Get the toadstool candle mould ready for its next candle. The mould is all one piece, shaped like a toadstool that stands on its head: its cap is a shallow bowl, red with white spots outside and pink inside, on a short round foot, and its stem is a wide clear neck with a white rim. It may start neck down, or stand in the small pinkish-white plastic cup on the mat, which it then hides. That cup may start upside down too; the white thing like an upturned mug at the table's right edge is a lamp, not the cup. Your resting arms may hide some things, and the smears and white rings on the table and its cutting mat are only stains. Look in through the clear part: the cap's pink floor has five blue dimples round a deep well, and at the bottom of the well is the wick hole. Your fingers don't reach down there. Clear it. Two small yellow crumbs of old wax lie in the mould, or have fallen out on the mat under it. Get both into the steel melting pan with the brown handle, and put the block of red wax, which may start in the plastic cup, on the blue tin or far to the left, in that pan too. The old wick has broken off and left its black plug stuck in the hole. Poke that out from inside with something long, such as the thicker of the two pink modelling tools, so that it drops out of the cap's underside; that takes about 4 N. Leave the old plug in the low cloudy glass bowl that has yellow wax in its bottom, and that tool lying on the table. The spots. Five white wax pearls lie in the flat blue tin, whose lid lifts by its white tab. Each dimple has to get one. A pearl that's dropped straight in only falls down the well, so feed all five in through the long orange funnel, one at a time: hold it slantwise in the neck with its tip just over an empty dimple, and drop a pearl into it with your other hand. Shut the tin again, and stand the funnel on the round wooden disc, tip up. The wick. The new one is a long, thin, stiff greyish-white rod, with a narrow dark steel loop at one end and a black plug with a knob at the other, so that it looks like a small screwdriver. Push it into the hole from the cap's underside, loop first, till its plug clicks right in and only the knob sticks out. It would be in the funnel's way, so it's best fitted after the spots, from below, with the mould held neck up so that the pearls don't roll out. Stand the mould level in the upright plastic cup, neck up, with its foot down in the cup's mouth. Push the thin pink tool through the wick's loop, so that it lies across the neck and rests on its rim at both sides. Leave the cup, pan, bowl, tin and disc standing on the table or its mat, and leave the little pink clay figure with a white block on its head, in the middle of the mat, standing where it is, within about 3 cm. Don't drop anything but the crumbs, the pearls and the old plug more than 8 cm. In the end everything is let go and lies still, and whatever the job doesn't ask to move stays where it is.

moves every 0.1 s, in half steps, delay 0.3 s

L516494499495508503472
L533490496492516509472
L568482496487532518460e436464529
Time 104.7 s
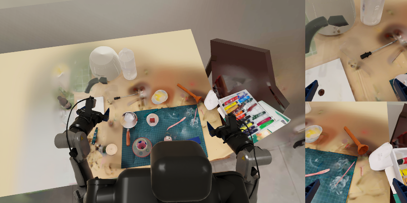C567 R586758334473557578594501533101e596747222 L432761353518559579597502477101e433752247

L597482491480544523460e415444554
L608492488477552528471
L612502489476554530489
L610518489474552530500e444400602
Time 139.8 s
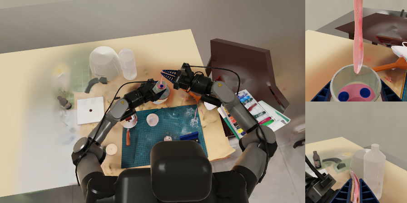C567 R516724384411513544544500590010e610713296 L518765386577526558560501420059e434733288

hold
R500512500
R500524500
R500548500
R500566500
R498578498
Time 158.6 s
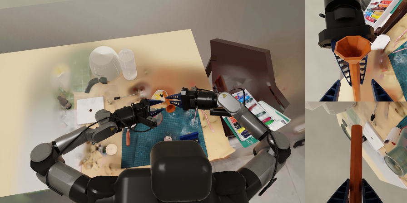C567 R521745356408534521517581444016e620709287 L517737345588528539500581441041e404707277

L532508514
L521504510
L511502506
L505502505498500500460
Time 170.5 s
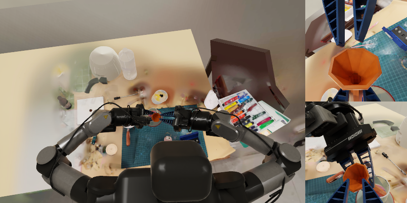C567 R514744331411540522525501597017e628708275 L508757338589542519496548413016e406717274

R558586459489506459500 L479500506491494460490
R556584457489504459500e498510498 L480502511486494463490
R558582459487506459500e496524501 L482504511482496464490
R554580459486506463500 L485504514483498471490
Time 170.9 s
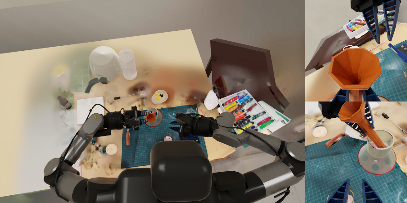C567 R527760324427565522530502595017e631699274 L505756337597516519510548413016e410730266

R554584459486506463500 L490506512484498477490
R552580458486506463500 L494502511491498484490e528522503
R545574461488504465500 L497502508494498491490e520516501
R531554473492502474500 L497500506497498495490
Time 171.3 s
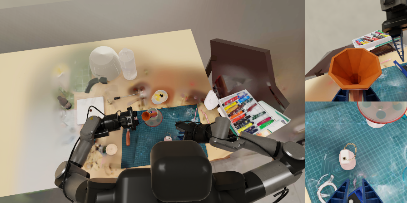C567 R540778316452586518536501593017e630703275 L501757339598495521521533408016e418739264

R520536481495502485500
R509516494497502493500
R502504498
hold
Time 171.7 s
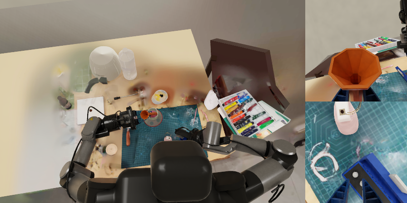C567 R549792309473596512539500592017e626710278 L501757341597490522524527407016e421741265

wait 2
R496508499
R494516501
R491528503
R489536502
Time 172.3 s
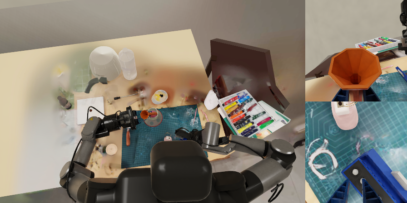C567 R550793309475596511540500592017e626711279 L501757341597490522524527407016e421741265

R492528499
R496516499
R498508502500498500488
R498504500500498500488
